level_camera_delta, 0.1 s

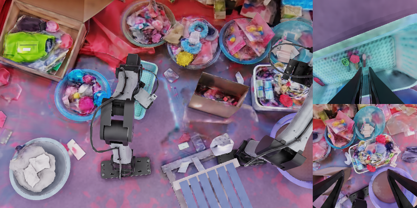R 507 874 383, 14 89 43, 94 2 -35, 98. L -84 1146 395, -1 100 -2, -56 -2 -83, 16. Camera 1178, 1 95 30, 100 -1 0

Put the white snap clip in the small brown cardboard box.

R500500500500500500500 L501510498499497500501
